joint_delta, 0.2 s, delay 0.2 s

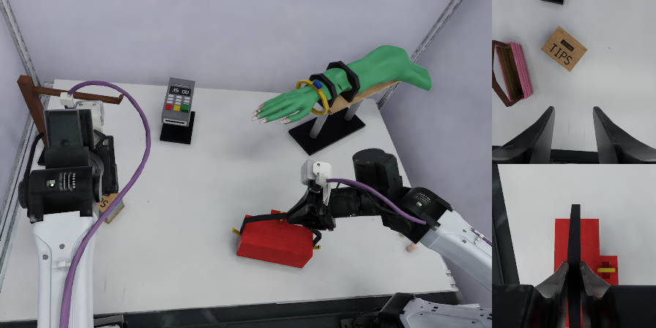R joints 35 65 57 -32 -34 -25, 207 -57 211, 21 83 -52, 97 -24 1, 12. L joints 6 62 73 -55 3 0, 271 332 252, 70 5 -71, 8 -100 1, 40. Camera -118 200 859, 56 -21 -80, -11 -98 18

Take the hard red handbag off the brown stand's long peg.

R503489488500489502488 L500500500500500500501
